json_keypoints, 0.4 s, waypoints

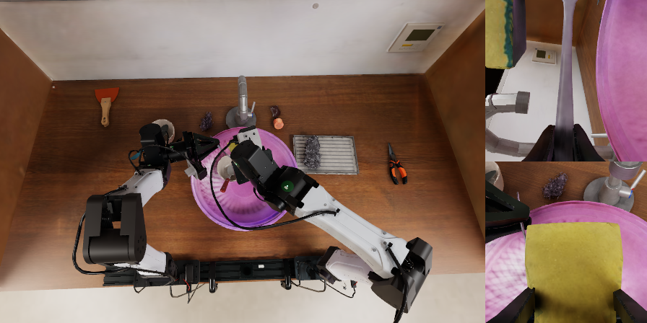R 302 4 248, 66 25 -71, 33 -94 -2, 44. L 364 88 194, 26 -96 -10, -20 5 -98, 12. Camera 28 25 915, 36 -2 -93, -3 -100 1
{"right": {"points": [222.5, -26.0, 332.6, 291.5, 34.1, 248.6, 312.7, -26.3, 247.2]}, "left": {"points": [333.0, 202.9, 206.0, 360.5, 88.3, 178.6, 367.0, 86.8, 210.1]}}

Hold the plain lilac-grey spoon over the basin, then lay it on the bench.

{"right": {"points": [223.6, -28.0, 337.2, 297.1, 25.3, 254.3, 314.1, -25.8, 254.1]}, "left": {"points": [333.3, 203.0, 202.6, 362.5, 88.1, 181.2, 366.6, 87.3, 200.8]}}
